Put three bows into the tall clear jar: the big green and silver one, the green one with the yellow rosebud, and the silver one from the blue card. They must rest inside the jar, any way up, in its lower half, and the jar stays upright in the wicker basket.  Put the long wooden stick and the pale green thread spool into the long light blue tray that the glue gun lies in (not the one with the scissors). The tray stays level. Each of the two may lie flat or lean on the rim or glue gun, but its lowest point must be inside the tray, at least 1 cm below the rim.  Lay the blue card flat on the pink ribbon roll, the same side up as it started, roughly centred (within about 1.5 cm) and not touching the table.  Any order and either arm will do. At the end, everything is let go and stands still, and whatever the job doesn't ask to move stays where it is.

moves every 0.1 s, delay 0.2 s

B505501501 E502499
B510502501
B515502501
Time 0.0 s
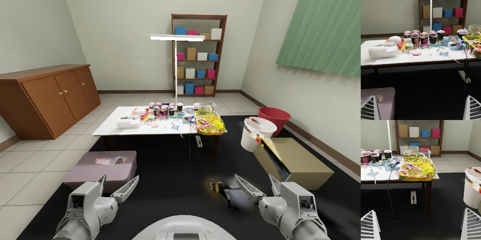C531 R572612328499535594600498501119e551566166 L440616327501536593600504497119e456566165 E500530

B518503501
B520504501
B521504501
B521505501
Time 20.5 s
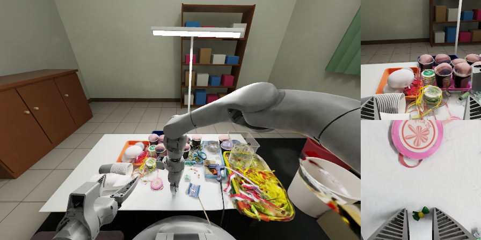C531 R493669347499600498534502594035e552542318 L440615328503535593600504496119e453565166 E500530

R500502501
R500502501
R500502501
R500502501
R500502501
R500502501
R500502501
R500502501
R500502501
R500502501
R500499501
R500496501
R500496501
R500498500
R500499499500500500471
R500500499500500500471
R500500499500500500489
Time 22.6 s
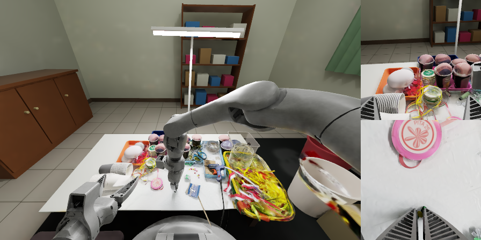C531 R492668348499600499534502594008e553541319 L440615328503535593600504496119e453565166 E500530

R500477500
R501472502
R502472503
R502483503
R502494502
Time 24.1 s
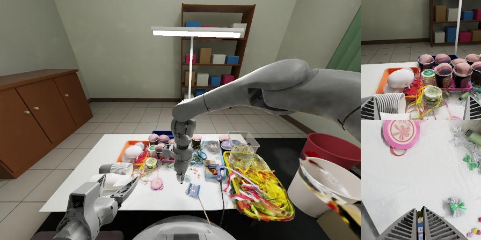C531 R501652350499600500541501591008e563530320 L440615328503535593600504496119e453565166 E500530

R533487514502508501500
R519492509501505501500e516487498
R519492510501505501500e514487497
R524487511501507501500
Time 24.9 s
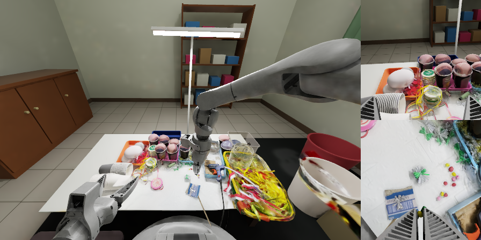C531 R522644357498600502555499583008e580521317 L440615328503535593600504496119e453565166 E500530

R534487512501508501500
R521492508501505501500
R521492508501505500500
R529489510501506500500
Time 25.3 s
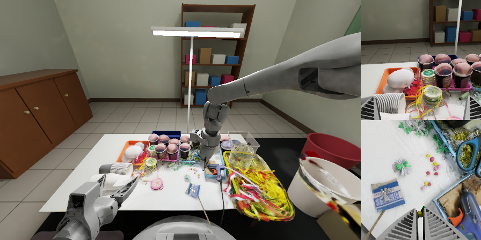C531 R531640360497600504563499578008e587518314 L440615328503535593600504496119e453565166 E500530

R534487512501508500500
R521492508501505500500
R521492509501505500500
R529489510501506500500e513490491
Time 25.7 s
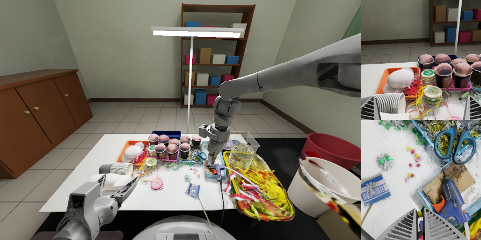C531 R541636364497600505569498573008e593516311 L440615328503535593600504496119e453565166 E500530

R535487513501508500500e515489490
R519490512502505500500
R521491511502505500500
R529489511501506500500
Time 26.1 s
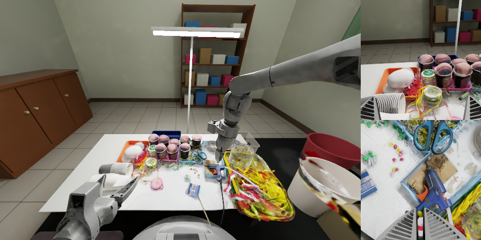C531 R551632367497600506575498567008e598513307 L440615328503535593600504496119e453565166 E500530

R535486513501508500500
R522492509501505500500
R523492509501505500500
R530489511501507500500e507491492
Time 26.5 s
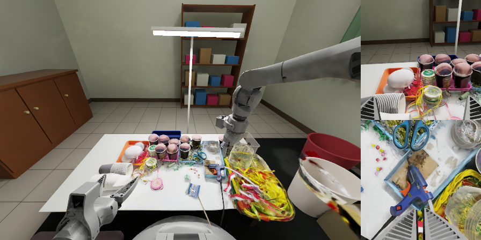C531 R561627370497600508580497560008e602512304 L440615328503535593600504496119e453565166 E500530

R536487514502508500500e507489492
R519489513502504500500
R524483514502506500500
R537475515502510500500
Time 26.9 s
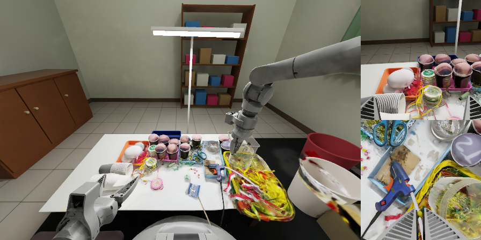C531 R572623373498600508585497553008e604509301 L440615328503535593600504496119e453565166 E500530

R545466517502512500500
R542463517502511500500
R526478511502507500500
R510493504e498492498
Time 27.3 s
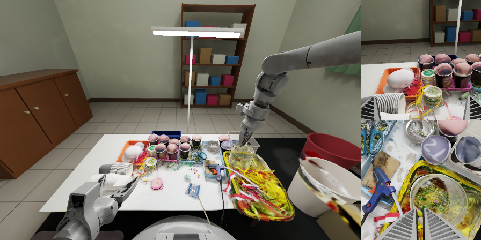C531 R585612378498599511591497542008e606507299 L440615328503535593600504496119e453565166 E500530

R504500500e497494500
R498497504
R498500502
R498501502
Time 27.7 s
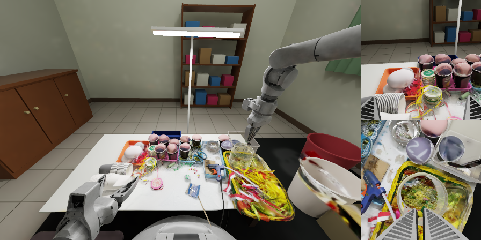C531 R590609380499599512593496537008e606504298 L440615328503535593600504496119e453565166 E500530

hold
hold
hold
hold
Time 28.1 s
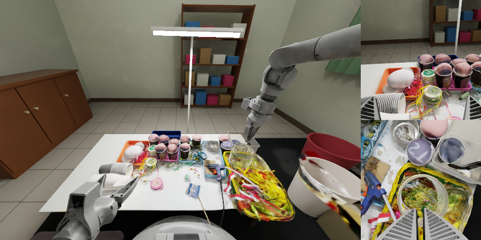C531 R590608380499599512593496538008e606504298 L440615328503535593600504496119e453565166 E500530

R503516500
R505531500
R506531498
R504532499
R503535501
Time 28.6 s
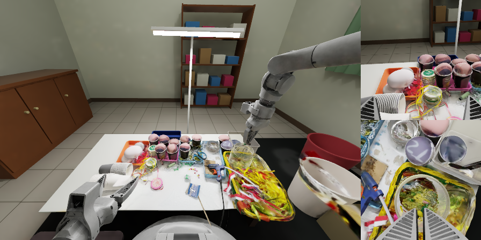C531 R591615381499599513593497538008e607507299 L440615328503535593600504496119e453565166 E500530

R503529500e498510506
R503529501
R500532506
R501527503
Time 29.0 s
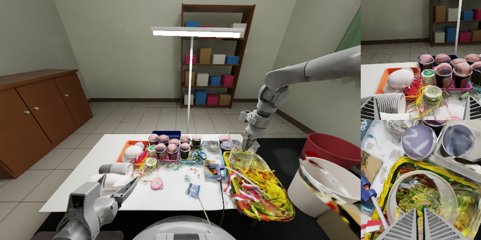C531 R592627381499599512593497538008e607512300 L440615328503535593600504496119e453565166 E500530

R502528502
R502533504
R502527503
R502521503
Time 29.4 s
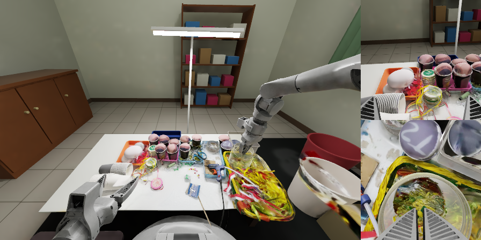C531 R591639382498599512593497537008e606518302 L440615328503535593600504496119e453565166 E500530

R502520504
R502518503e498517503
R502513502e499515503
R505508498499500499510
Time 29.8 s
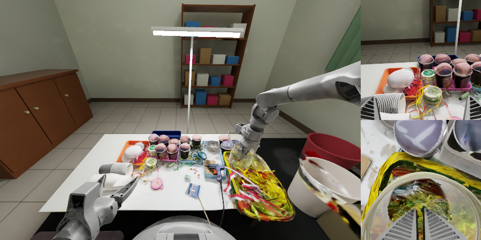C531 R591647383498599512593497538008e605523304 L440615328503535593600504496119e453565166 E500530

R505503498499500499510
R503500500500500499508
R502500500
hold
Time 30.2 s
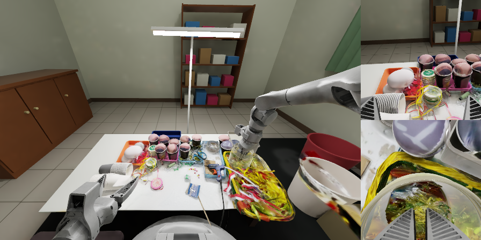C531 R591650384498599512593497537016e605526305 L440615328503535593600504496119e453565166 E500530

hold
hold
R501484497
R501467496
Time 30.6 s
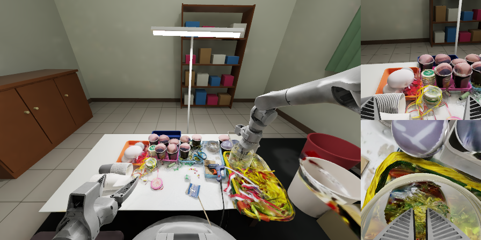C531 R591650384499599512593497537016e605526304 L440615328503535593600504496119e453565166 E500530

R500457498
R500457498
R501457497
R501457497
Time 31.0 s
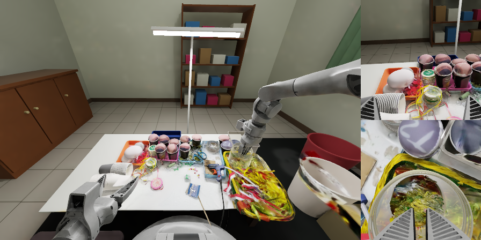C531 R591638382499599512592497538016e607519302 L440615328503535593600504496119e453565166 E500530

R501457496e503482493
R500458496
R501474499
R501490501
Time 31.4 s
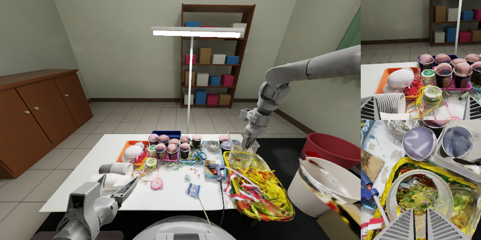C531 R591622380499599512593497538016e608512299 L440615328503535593600504496119e453565166 E500530

R501498501
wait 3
R486500497
R471502493
R463504491
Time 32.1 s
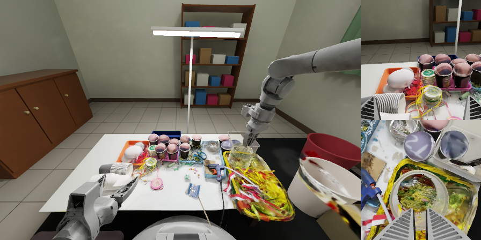C531 R591617379499599512593496537016e608509298 L440615328503535593600504496119e453565166 E500530

R475503496
R475504496
R468506493e490491505
R465508491e489491506
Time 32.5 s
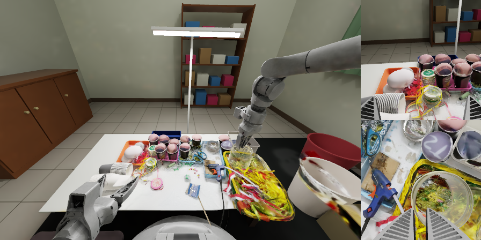C531 R580619376499599512593496537016e607508299 L440615328503535593600504496119e453565166 E500530

R477504497
R478508494500497499530
R472513489499496499530
R467517486498496499515
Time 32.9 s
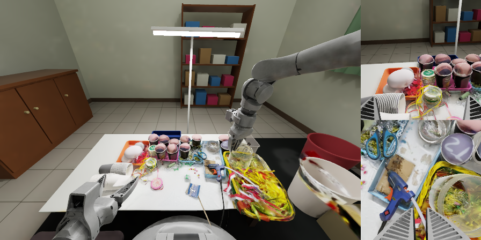C531 R569621373499599512592496538023e603505301 L440615328503535593600504496119e453565166 E500530

R478512491499497499500
R479514490499497499500
R474519487499496499500
R470523484498495498500
